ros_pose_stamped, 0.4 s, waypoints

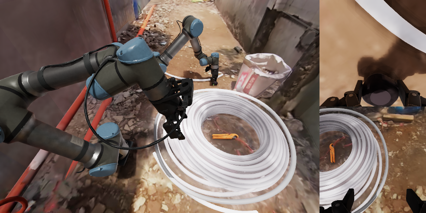R 380 -488 581, 50 2 -86, 3 -100 -1, 88. L 635 616 34, 21 -11 -97, 45 89 -1, 61. Camera 372 -802 998, -17 68 -71, 97 24 0
right_pose: {position: {x: 0.3800, y: -0.4882, z: 0.5809}, orientation: {x: -0.965, y: -0.015, z: -0.261, w: 0.007}}
right_gripper: {position: 0.0876}
left_pose: {position: {x: 0.6353, y: 0.6164, z: 0.0339}, orientation: {x: 0.230, y: 0.966, z: -0.031, w: 0.116}}
left_gripper: {position: 0.0607}

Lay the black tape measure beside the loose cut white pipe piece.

left_pose: {position: {x: 0.6357, y: 0.6170, z: 0.0296}, orientation: {x: 0.230, y: 0.966, z: -0.030, w: 0.116}}
left_gripper: {position: 0.0210}
